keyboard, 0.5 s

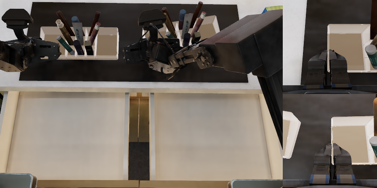R 29 784 488, -13 71 69, 98 -1 20, 2. L -281 783 484, 0 71 70, 100 0 0, 2. Camera 810, 2 92 39, 100 -2 0

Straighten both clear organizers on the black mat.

R> a3 w15 e6 x2 L> x2
